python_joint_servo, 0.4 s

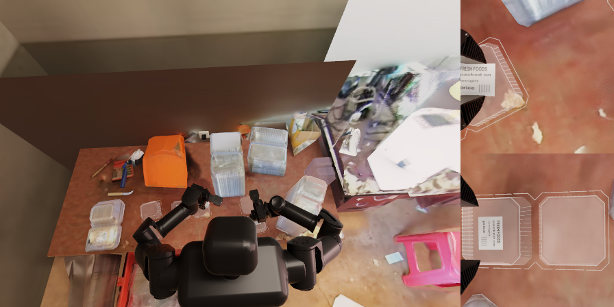R joints -31 -45 63 -105 -122 46 -72, 279 -156 113, 1 0 -100, 17 -98 0, 60. L joints -31 34 -59 -93 -47 24 -80, 397 156 97, 0 0 -100, -91 41 0, 36. Camera -36 -8 1497, 49 -1 -87, -5 -100 -2
right.servo_j([-0.533, -0.787, 1.104, -1.834, -2.133, 0.799, -1.263])
right.gripper.move(0.060)
left.servo_j([-0.539, 0.596, -1.029, -1.622, -0.814, 0.415, -1.398])
left.gripper.move(0.036)

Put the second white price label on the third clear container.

right.gripper.move(0.061)
left.servo_j([-0.500, 0.694, -0.969, -1.650, -0.760, 0.402, -1.367])
left.gripper.move(0.030)
